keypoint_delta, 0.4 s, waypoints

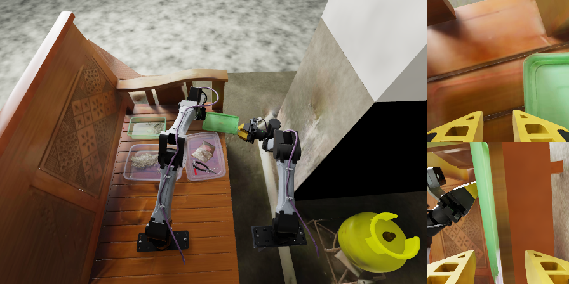R 145 974 698, -97 4 26, 2 100 -8, 36. L -74 928 770, 10 84 53, 98 0 -19, 19. Camera 971, 0 84 54, 100 0 0

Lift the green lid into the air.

R502492499500487492497496498 L501496498505498500496498503
